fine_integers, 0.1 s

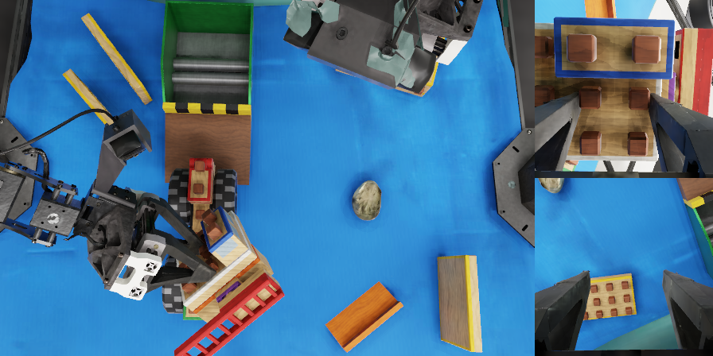R 75 -77 308, -11 8 -99, 39 92 3, 46. L -122 80 195, -26 -84 -48, -56 -28 78, 45. Camera -134 11 681, 21 -2 -98, 1 -100 2
7535,-7722,30779,-6021,-29551,-789,4646,-12211,7953,19479,19233,-7779,985,4510

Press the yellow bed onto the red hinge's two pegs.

13274,-10331,30764,-5462,-29257,-927,5116,-15322,9552,19394,20038,-11818,2079,3064
